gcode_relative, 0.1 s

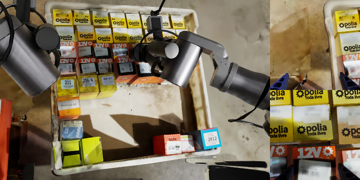R 462 -75 96, 50 4 -87, 8 -100 0, 60. L 444 255 188, 56 0 -83, 0 -100 1, 70. Camera 139 210 845, 23 -31 -92, -7 -95 31

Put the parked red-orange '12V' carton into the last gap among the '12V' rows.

T1 G91 G1 X-0.6 Y-2.5 Z5.1 A0.0 B0.2 C0.1 S70.4
T2 G91 G1 X0.0 Y0.0 Z0.0 A0.0 B0.0 C0.0 S69.7
